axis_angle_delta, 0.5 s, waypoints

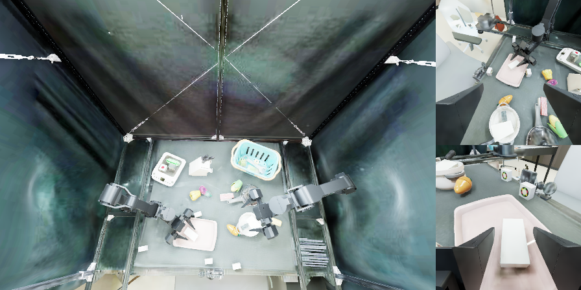R 146 -138 38, 52 73 -45, 82 -58 2, 55. L 101 124 310, 22 -74 -63, -96 -29 0, 86. Camera 175 -16 1127, -44 3 -90, 2 100 2

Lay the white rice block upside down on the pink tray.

right position: -0.2 -0.4 2.6; rotation: -0.79 0.61 0.01 8.3; gripper: 8.6
left position: 0.0 0.0 0.0
